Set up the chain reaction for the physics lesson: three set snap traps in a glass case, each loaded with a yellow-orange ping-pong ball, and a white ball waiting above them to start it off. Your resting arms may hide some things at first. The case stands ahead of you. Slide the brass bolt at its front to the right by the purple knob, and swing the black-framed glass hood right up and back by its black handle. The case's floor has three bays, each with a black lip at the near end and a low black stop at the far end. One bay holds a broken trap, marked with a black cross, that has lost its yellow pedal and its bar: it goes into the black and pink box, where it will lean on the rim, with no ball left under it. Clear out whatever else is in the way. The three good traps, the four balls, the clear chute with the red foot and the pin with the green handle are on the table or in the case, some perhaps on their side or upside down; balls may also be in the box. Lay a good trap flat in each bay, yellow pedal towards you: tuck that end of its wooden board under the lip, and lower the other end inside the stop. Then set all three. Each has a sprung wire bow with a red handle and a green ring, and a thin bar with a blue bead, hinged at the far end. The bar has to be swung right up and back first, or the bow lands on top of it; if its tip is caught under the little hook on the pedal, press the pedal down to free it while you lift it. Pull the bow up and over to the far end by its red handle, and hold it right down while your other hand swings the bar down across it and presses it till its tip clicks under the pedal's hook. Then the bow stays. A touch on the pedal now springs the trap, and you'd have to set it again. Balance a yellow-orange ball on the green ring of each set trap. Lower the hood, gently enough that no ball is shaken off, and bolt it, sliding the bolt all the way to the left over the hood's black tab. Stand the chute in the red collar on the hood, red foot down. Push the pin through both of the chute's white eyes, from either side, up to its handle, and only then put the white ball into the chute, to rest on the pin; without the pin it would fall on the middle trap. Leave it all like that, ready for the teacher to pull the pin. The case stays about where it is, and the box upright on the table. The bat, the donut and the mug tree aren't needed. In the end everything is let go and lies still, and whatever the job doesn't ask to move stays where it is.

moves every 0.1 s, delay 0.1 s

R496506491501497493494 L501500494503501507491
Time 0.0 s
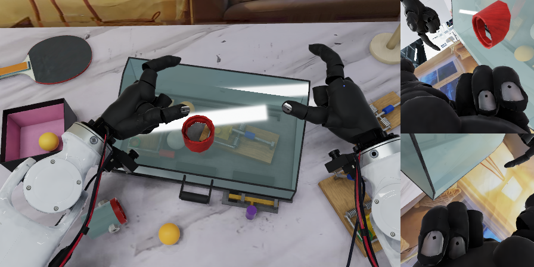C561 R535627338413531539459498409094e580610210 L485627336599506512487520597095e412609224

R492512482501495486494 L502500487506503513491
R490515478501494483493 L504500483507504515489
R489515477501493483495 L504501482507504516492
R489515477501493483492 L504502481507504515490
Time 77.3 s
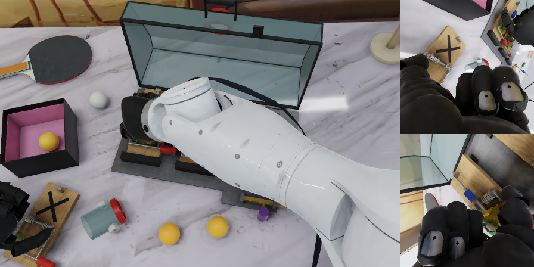C561 R466661348521580556593501463064e542586267 L416650296515590541593501464074e371555229

R497504492
R498503494
R498503494
R499502498
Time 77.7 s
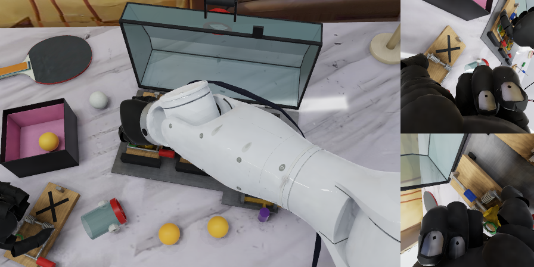C561 R465662346520581555593501464064e543587267 L416650296515590541593501464074e371555229

hold
hold
hold
hold
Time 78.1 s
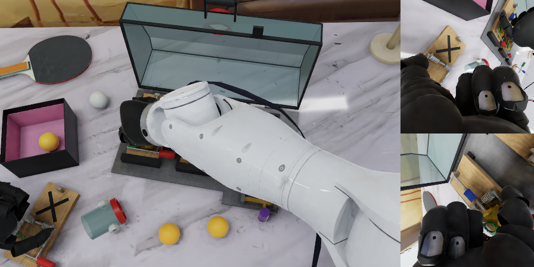C561 R465662346521581555593501464064e543587267 L416650296515590541593501464074e371555229

R499500498
R499500497
R500502498497500501490
R500505499493500502490
R500504499495500501514
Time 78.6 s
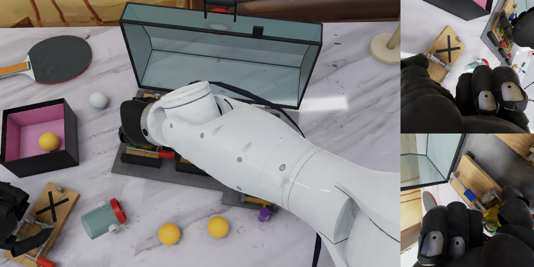C561 R465662346520583553593501464064e543587267 L416650296515590541593501464074e371555229

R499501499498500500509
R499501499499500500505
hold
hold
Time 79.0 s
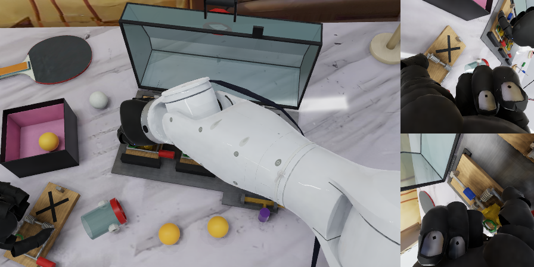C561 R465663346519585550593501464067e541586267 L416650296515590541593501464074e371555229

hold
R502484502500500499508
R502469504500500499508
R505464499501498501500
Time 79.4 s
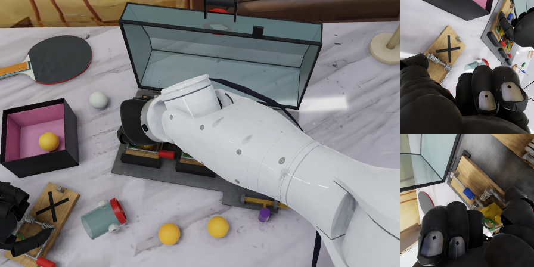C561 R466660345520585549593499464072e544586267 L416650296515590541593501464074e371555229

R510469490501496501500
R521484483501496500500
R526494479501495501500
R530502476499495500500
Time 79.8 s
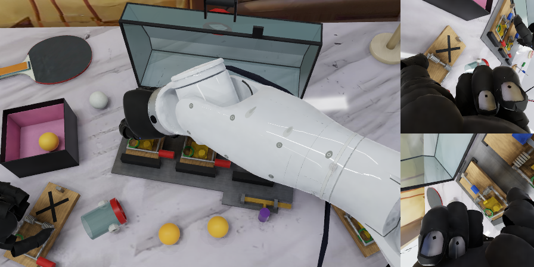C561 R471650341517584551595500468073e557585268 L416650296515590541593501464074e371555229

R519502486
R517500486500497500500
R523499480500496501500
R531502477500495500500
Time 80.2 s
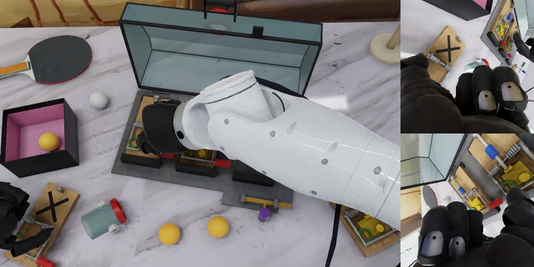C561 R480650334514585551596500473073e569586264 L416650296515590541593501464074e371555229

R519502486500497500500
R518501486500497500500
R523499481500496500500
R531501478500496499500
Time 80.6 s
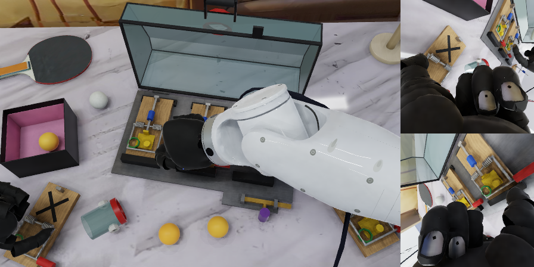C561 R489650327511585552598500478073e580585260 L416650296515590541593501464074e371555229

R519501486500497500500
R518501485500497500500
R524500481501496500500
R531501478500495500500
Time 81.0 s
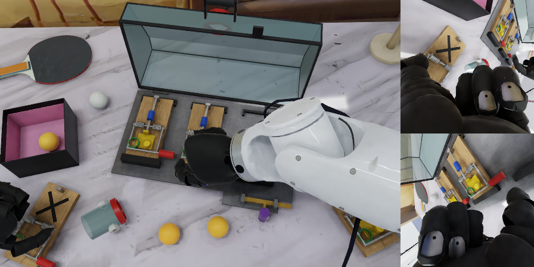C561 R497650320509585553599500483073e590583255 L416650296515590541593501464074e371555229

R519501486500497500500
R519501487500497499500
R525500483500496500500
R533501481500496500500
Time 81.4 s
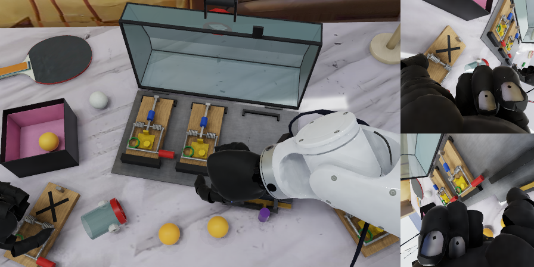C561 R506650312505585553599501489073e598579250 L416650296515590541593501464074e371555229

R521501488
R521501490500497499500
R528500489500495500500
R537500490500495499500
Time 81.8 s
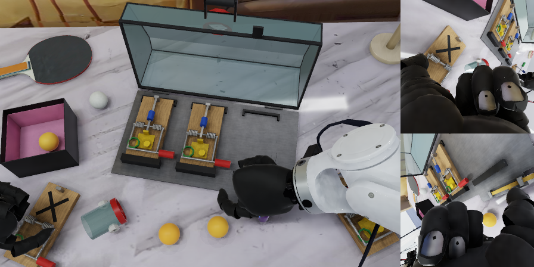C561 R516650306502585553600501495073e605575244 L416650296515590541593501464074e371555229

R523500495500497499500
R523499497500497500500
R530499496501495500500
R541501498501495499500
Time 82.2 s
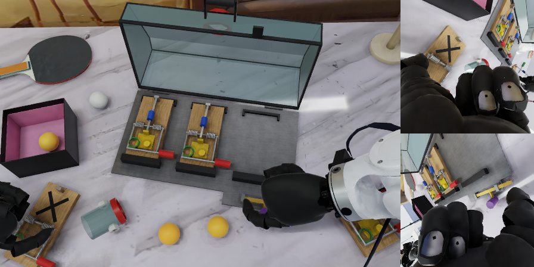C561 R527650303498585553600501502073e611570239 L416650296515590541593501464074e371555229

R525501500
R525500501500498499500
R530499498500495500500
R541501500500495499500
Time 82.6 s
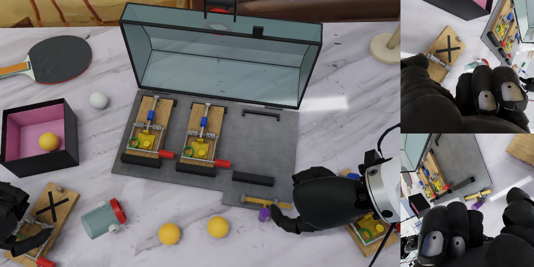C561 R538650301495585553600501508073e614566235 L416650296515590541593501464074e371555229

R526501501
R525500501501498499500
R530499498501495500500
R537501500500496499500
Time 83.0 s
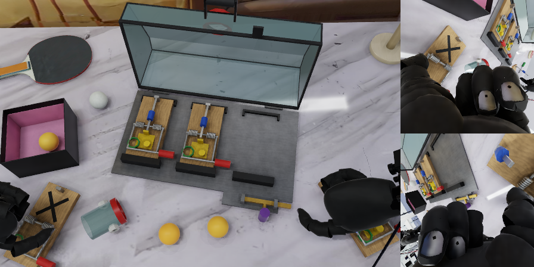C561 R549650300491585552599501515073e616563232 L416650296515590541593501464074e371555229

R526500501
R521500500500497500500
R519500499500496500500
R519501501
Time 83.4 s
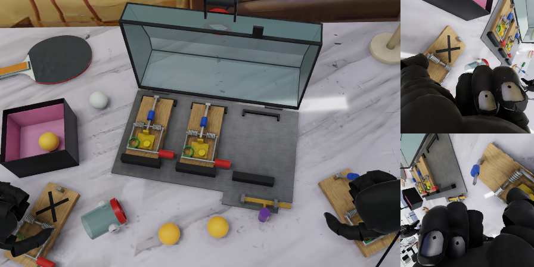C561 R559650299488585551598501520073e617561230 L416650296515590541593501464074e371555229

R514500501501498499500
R512500500
R510499501500499500500
R510500500500499500500
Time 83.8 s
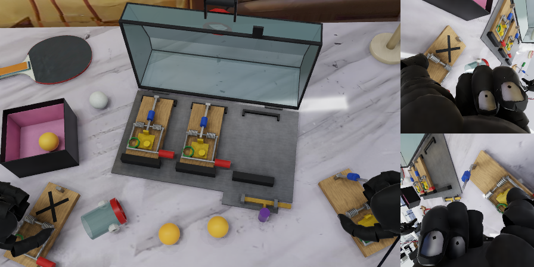C561 R564650299487585551597501523073e618560229 L416650296515590541593501464074e371555229

R510500501501498499500
R509500500
R508500500
R505500500
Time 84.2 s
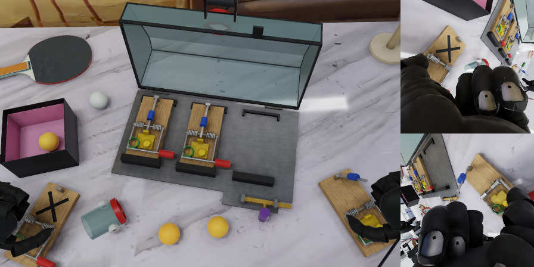C561 R567650299487585551597500525073e618560229 L416650296515590541593501464074e371555229

R503500500
hold
hold
R500512502
R498521504
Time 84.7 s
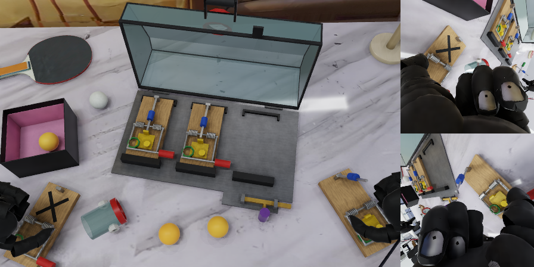C561 R568651299487585552597500525074e618560229 L416650296515590541593501464074e371555229

R497521502
R499518501
R499516502
R499514501
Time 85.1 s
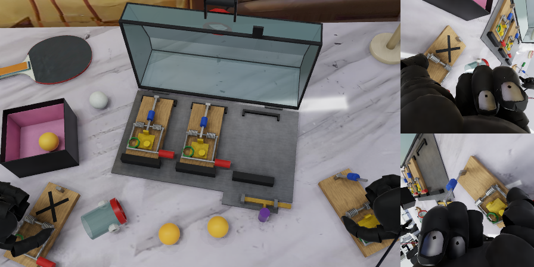C561 R567658300487585552597500525074e616564233 L416650296515590541593501464074e371555229

R499511501
R500507500
R499506500
R499507501
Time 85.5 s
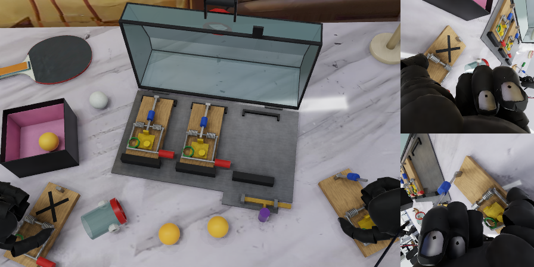C561 R567662301487585552597500525074e614566234 L416650296515590541593501464074e371555229

R499509501
R500509501
R500507501
R500504500
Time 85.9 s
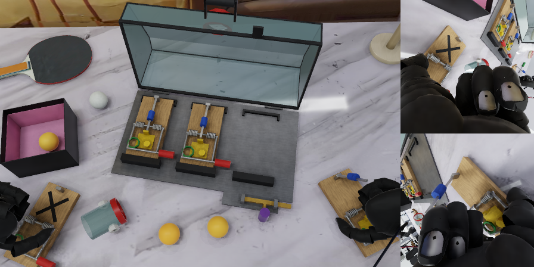C561 R567664301487585552597500525074e613567236 L416650296515590541593501464074e371555229

hold
R499501499499500500460
R499501500500500500460
R500500500500500500460
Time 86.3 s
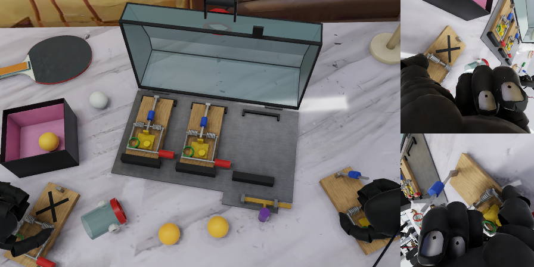C561 R567665301487585551597500525063e613568236 L416650296515590541593501464074e371555229

R500500500500500500460
R500500500500500500460
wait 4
R496481503500502500490
R492463506500503500490
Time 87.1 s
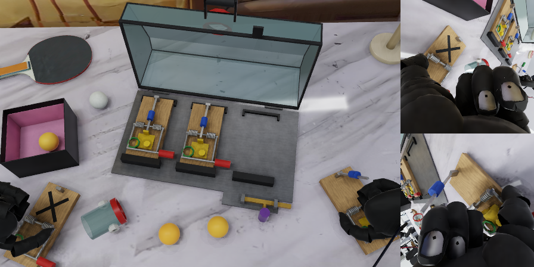C561 R567664301488585551597500524063e613567236 L416650296515590541593501464074e371555229

R478456520502508501490
R467461530503513501490
R463475528503511502490
R467487524503509501490
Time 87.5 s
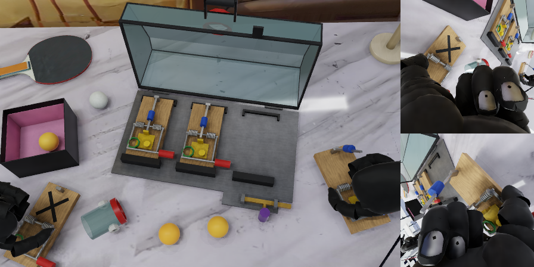C561 R558651309495585553600499510063e615563234 L416650296515590541593501464074e371555229

R469493522502509501490
R479495513501505501490
R479497514501505501490
R475499520501508501490
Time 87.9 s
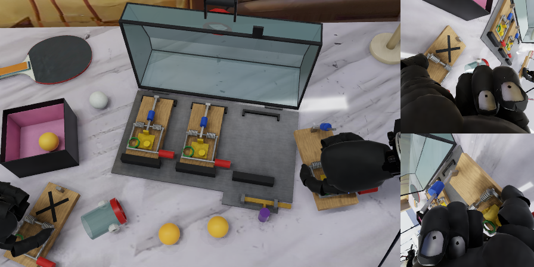C561 R549648317501583555600499498063e612566238 L416650296515590541593501464074e371555229

R468498522501509501490
R480498514501506500490
R480499514501505501490
R476502520501508501490
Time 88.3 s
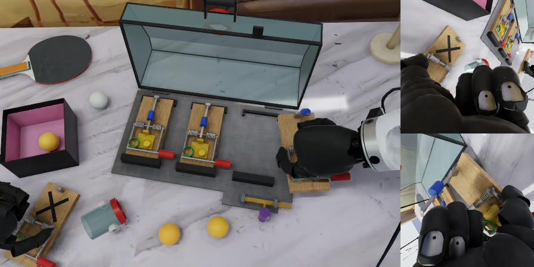C561 R540648325508582556599500487063e608570243 L416650296515590541593501464074e371555229

R469502523501509501490
R480500514501506501490
R482505512501505501490
R483511514501507500490
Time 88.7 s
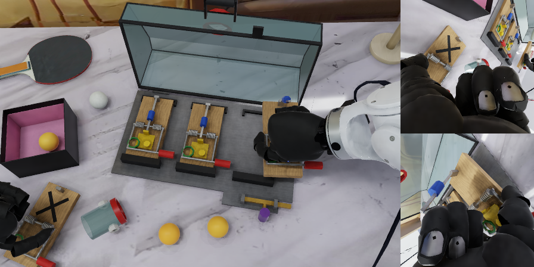C561 R531650332513582556597500476063e602575248 L416650296515590541593501464074e371555229

R479511513501506501490
R484509511500505501490
R488507510500505501490
R493503506
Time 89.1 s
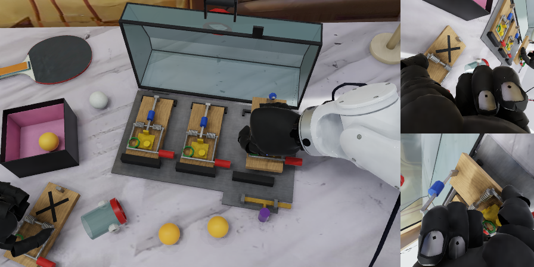C561 R525654337518581555595500468063e596580252 L416650296515590541593501464074e371555229

R496504503
R498506503
R498507502
R498507501500501500490
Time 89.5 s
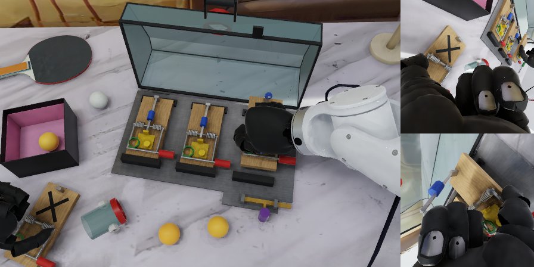C561 R523657339519581555594501467063e594581253 L416650296515590541593501464074e371555229

R498506501
R497506501
R498505502
R499503501
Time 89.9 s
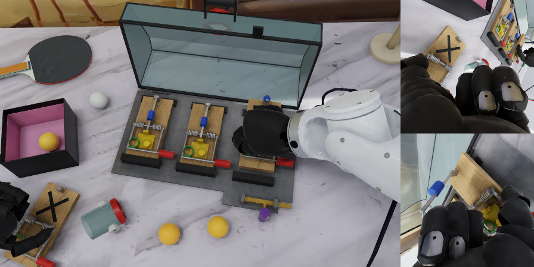C561 R523660339520581555594501466063e593582253 L416650296515590541593501464074e371555229

hold
hold
R499499500
R499499500
R499499500
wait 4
R499503499
R498507498
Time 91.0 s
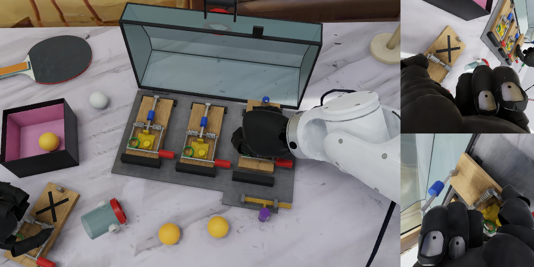C561 R523660339519581555594501466063e592583253 L416650296515590541593501464074e371555229

R498509496
R499509495
R500505497
R500503496
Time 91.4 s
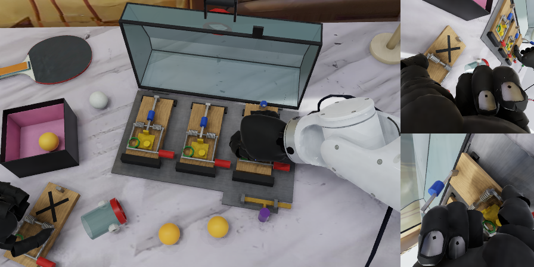C561 R522662338519581555594501466063e592584253 L416650296515590541593501464074e371555229

R499503493
R499503493
R500502492
R501502491
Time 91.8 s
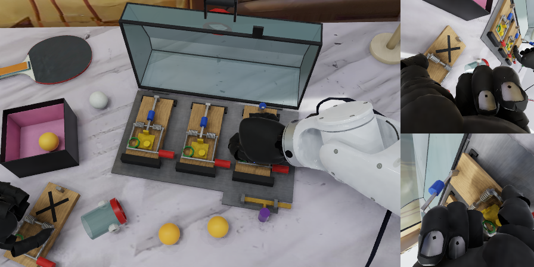C561 R521662337519581556594501466063e592584252 L416650296515590541593501464074e371555229

R500502491
R499502495
R500502498
R500502498
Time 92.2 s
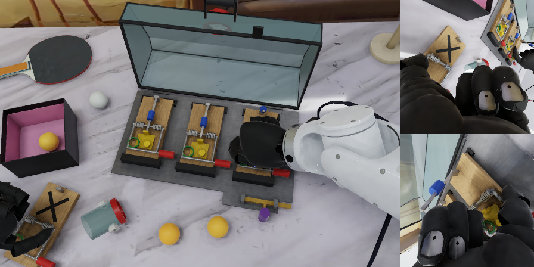C561 R521663335519581555594501466063e593584251 L416650296515590541593501464074e371555229

R500502498
R500502498
R500502498
R500501499
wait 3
R500501497
R499501496
R499501496
R499501496
R500501497
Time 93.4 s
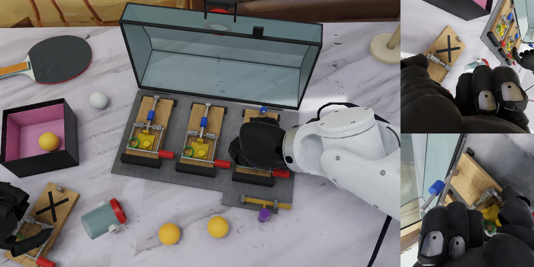C561 R521663334520581556594501465063e593584251 L416650296515590541593501464074e371555229

R500501497
R500501497
R500501498
R500502498
R500502498
R500501498
R500501498
R499501498
R499501498
R500501498
R500502498498500500490 L513498507500497498500
R500504499496500500490 L527496514500494497500
R500504500495500501490 L535496516499493496500
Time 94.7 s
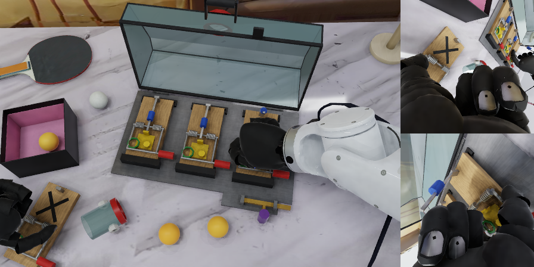C561 R521663334519582554594501465063e593584251 L419650298515590542595499467074e371556229

R500503500497500500490 L524497510499496497500
R500501500499500500514 L523497510500496497494
R499501500499500500510 L528497514499493497494
R500501500499500500506 L535496515499493496500
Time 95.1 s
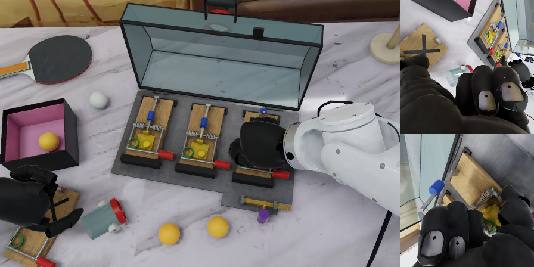C561 R521664334519584551594500465065e592584252 L429648303515590542597495476072e373558232

R500499502 L523497509500496497500
R500489503501500500508 L522497509499496497500
R500478504501500500508 L527497513498493497500
R502470507 L536495516499493496500
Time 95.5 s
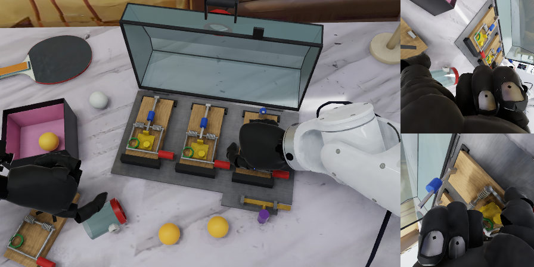C561 R521663333519585550594500466071e593584252 L439647308515590542598491485070e374561235

R503478508 L524497509500496497500
R504484502500504503500 L523497509500495497493
R505486496498508505500 L528497513499493497493
R506485495499509506500 L536495515499493496500
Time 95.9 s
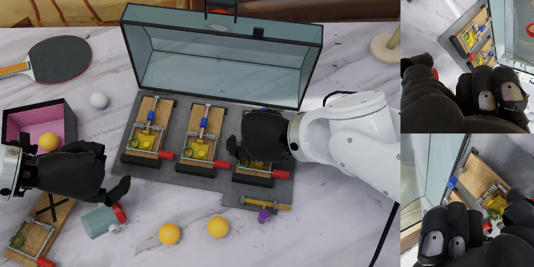C561 R521655333518585549593502462073e596582250 L450646313514589542599486495064e376564238

R504490497500506504500 L523497509499496497500
R505495497499507504493 L523497509499496497500
R506497497498509506493 L528497514499493497500
R507499496498510507500 L535495515499493496500
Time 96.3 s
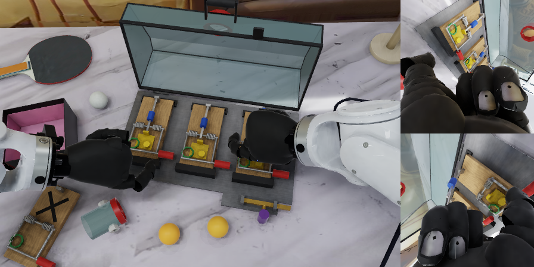C561 R522652330516588545588508452070e599582246 L461644318515589542598482504063e380568242

R506499498499507504500 L523497508499496497500
R506499497499507504495 L523497509500495497493
R506498498499509506495 L527497514499493497493
R508500496498510507500 L535495515499493496500
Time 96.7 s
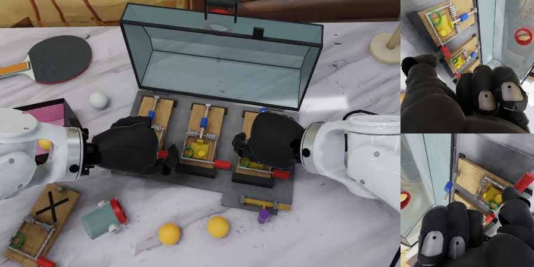C561 R524653328514590541581513443065e601583242 L471643323514589543597478513057e384572246

R506500498498507505500 L522497510500495497500
R507500498499507504500 L522498509499495497500
R507499498499509506500 L527498514498493497500
R508500495498510506500 L535495516499493496500
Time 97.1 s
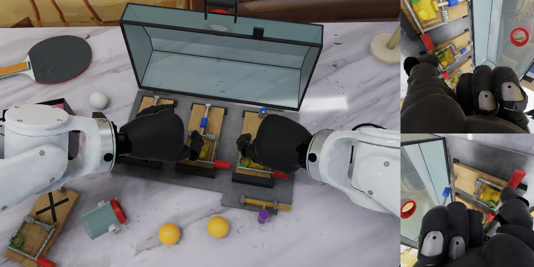C561 R525653326510592537572518434064e602584239 L482642328514589543594474523056e389577251

R506500497498507504500 L522497510500495497500
R505499497499507504491 L522498510499495497493
R507499498499509506491 L527498514499493497493
R508501495498510507500 L535495516499493496500
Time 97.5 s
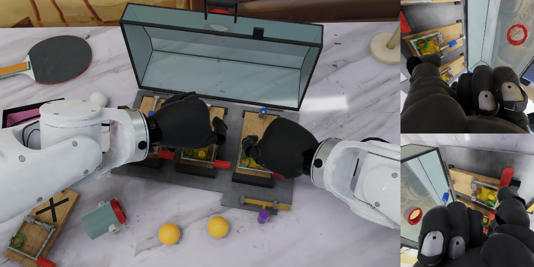C561 R527653324507594533563522425057e604585235 L492640333514589543590471531050e396581255

R507500498498507504500 L522497510499495497500
R506499497498506504500 L521497511499495497500
R507498498499509506500 L526498514499492497500
R508500496498510506500 L535495515499492496500
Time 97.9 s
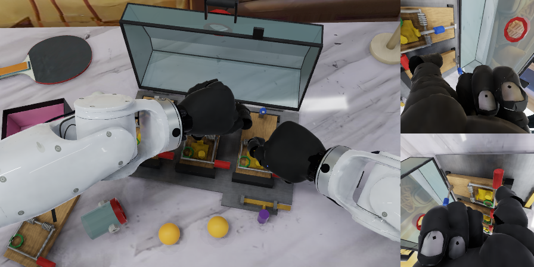C561 R529654322503595530552524418055e605586232 L503639338514589543586467540049e405585259

R505500497498506504500 L524497509499495497500
R506500498499507504492 L522497511499495497493
R507499497499510506492 L526498516499493497493
R507500495498509506500 L531496515499493497500
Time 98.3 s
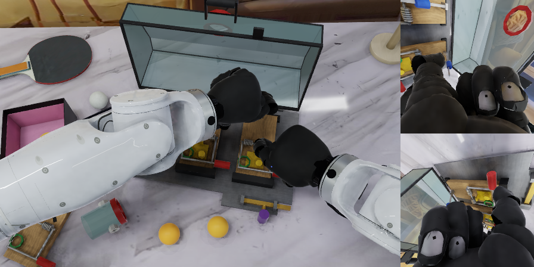C561 R530654320498596527540525412049e606586228 L513638343514589543580464548043e415589262

R505500497498506504500 L522496511499495497500
R507500497498509506495 L510497505
R510500494497514509495 L501499502
R511502491496516510494
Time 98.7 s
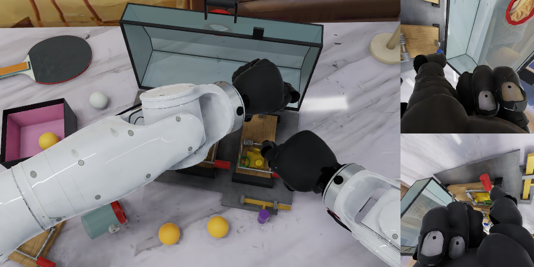C561 R532655318492597524526525407043e607587225 L521637346514589543577462552041e423590264

R510501490496515511500
R509501491497514510495
R509501493498512507500
R507501495498510506500
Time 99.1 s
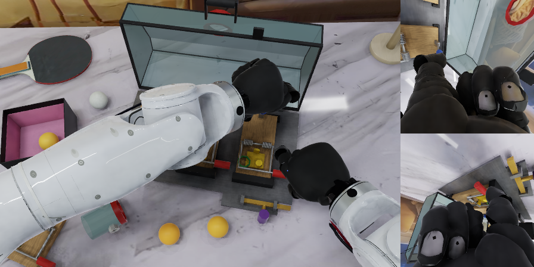C561 R535656313482596522502522403035e607587219 L521637346514589543576462552041e423590264

R505499499499505504500
R505499499499505503496
R506499498498508505495
R506500496498509506500
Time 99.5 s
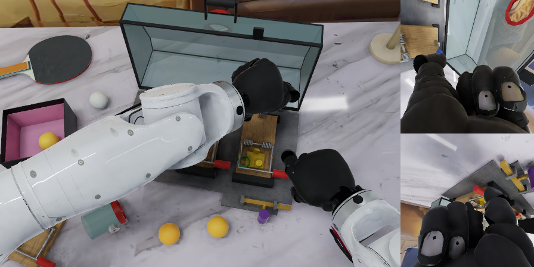C561 R537656312478595521491519402031e607588216 L521637346514589543576462552041e423590264

R506499497499507505500
R503499499500504502500
R502498502
R501498503
